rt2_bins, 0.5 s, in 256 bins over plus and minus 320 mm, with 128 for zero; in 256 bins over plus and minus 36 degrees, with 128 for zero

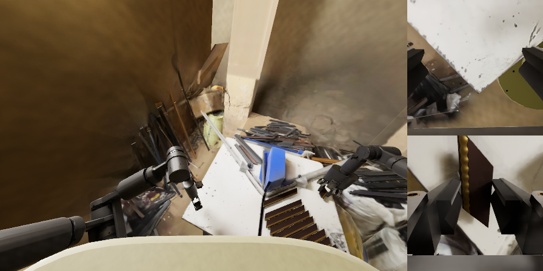R 529 -707 125, 7 -10 -99, 83 56 0, 27. L 451 33 194, 7 -16 -98, -92 -39 0, 78. Base. Camera 113 -1 840, 80 -1 -60, -1 -100 1

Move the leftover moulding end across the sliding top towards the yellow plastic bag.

0 129 128 122 128 128 128 121 128 128 128 128 128 128 0 128 128 128
